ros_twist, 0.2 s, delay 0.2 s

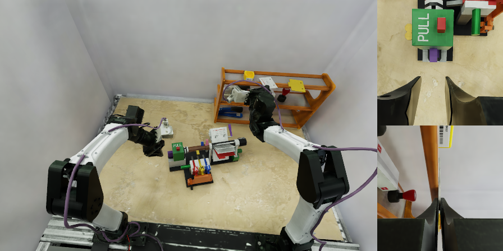R 569 -239 296, 99 -14 1, -1 0 100, 3. L 306 192 136, 17 -69 -71, -97 -25 1, 34. Camera -83 53 819, 62 4 -79, 8 -100 2

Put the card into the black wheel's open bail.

right_twist: {linear: {x: 0.000, y: 0.003, z: -0.002}, angular: {x: -0.01, y: 0.01, z: 0.00}}
right_gripper: {position: 0.000}
left_twist: {linear: {x: 0.000, y: 0.000, z: 0.000}, angular: {x: 0.00, y: 0.00, z: 0.00}}
left_gripper: {position: 0.034}
